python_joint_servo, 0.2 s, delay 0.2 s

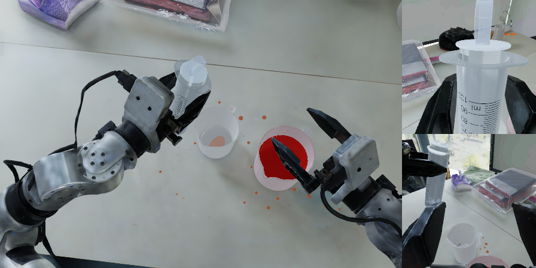R joints -21 -61 -26 -36 89 52 10, 297 -116 267, 72 69 -7, 69 -72 -5, 61. L joints -61 56 -17 -27 -96 47 27, 352 30 266, 76 -62 -18, -63 -77 0, 38. Camera 80 1 925, 29 2 -96, 6 -100 0
right.servo_j([-0.361, -1.069, -0.448, -0.625, 1.548, 0.900, 0.167])
right.gripper.move(0.061)
left.servo_j([-1.057, 0.980, -0.300, -0.464, -1.674, 0.819, 0.471])
left.gripper.move(0.038)

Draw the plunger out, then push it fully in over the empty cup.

right.servo_j([-0.229, -1.068, -0.578, -0.595, 1.410, 0.901, 0.358])
left.servo_j([-1.026, 1.191, -0.260, -0.334, -1.798, 0.991, 0.313])
left.gripper.move(0.028)
